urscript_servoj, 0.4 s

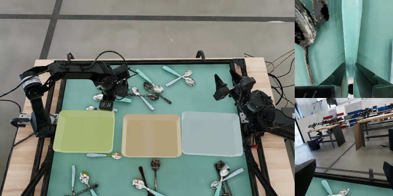R joints -27 7 1 6 38 16, 188 -318 196, 90 43 1, 42 -87 -26, 80. L joints 30 109 67 -47 -1 38, 167 178 23, 1 -1 -100, -99 13 -1, 11. Camera -290 -16 1016, 42 2 -91, 0 -100 -2
servoj([-0.4642, 0.1171, 0.0214, 0.0994, 0.6686, 0.2710]) # right
rq_move(0) # right
servoj([0.5254, 1.9099, 1.1720, -0.8269, -0.0099, 0.6550]) # left
rq_move(219) # left

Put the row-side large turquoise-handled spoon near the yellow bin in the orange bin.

servoj([0.5260, 1.8619, 1.2183, -0.9205, -0.0106, 0.6516]) # left
rq_move(255) # left
